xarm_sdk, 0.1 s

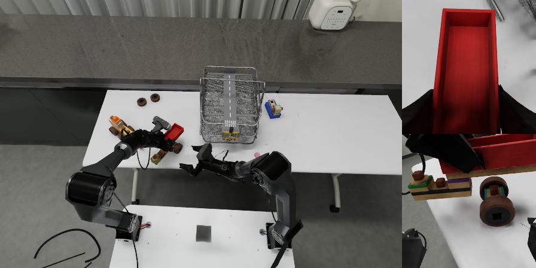R 282 81 72, 38 89 -27, 88 -43 -18, 99. L 341 178 110, 47 -33 -82, -53 -85 3, 52. Camera -130 -2 938, 52 3 -85, 5 -100 -1
right.set_servo_cartesian([282.3, 81.0, 71.6, -146.6, -71.1, 32.0])
right.set_gripper_position(840)
left.set_servo_cartesian([341.1, 177.6, 109.7, 177.7, -34.8, -30.7])
left.set_gripper_position(442)

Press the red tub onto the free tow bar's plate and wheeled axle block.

right.set_servo_cartesian([282.8, 82.9, 94.9, -141.9, -74.3, 27.5])
right.set_gripper_position(847)
left.set_servo_cartesian([343.3, 171.5, 106.7, 179.6, -34.6, -31.8])
left.set_gripper_position(325)
